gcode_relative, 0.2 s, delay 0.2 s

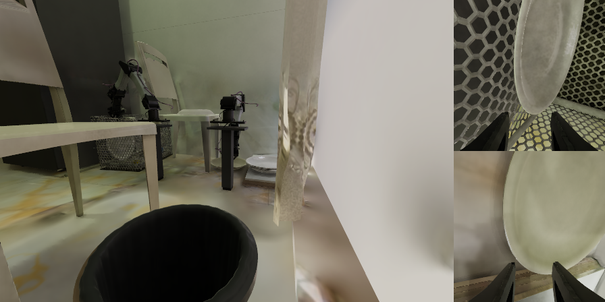R 255 -203 113, 49 20 -85, 78 32 53, 30. L 156 751 376, 19 48 -86, 30 -86 -41, 32. Camera -973 -550 456, 93 30 -23, 30 -95 0

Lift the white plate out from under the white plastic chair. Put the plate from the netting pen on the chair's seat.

T1 G91 G1 X-0.1 Y0.8 Z0.3 A0.1 B0.1 C0.3 S29.6
T2 G91 G1 X0.4 Y-0.4 Z0.1
